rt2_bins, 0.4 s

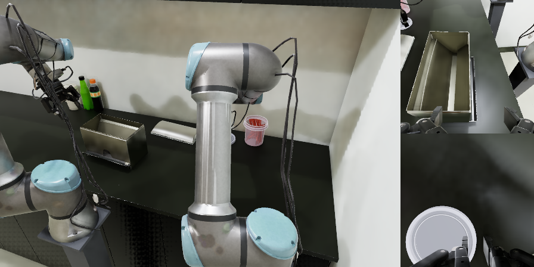R 617 2 28, 0 0 -100, -63 77 0, 26. L 328 524 216, -6 -57 -82, -99 11 0, 87. Camera -422 -276 744, 79 27 -54, 31 -95 -1

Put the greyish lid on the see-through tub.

0 129 128 125 128 128 128 179 128 128 128 128 128 128 0
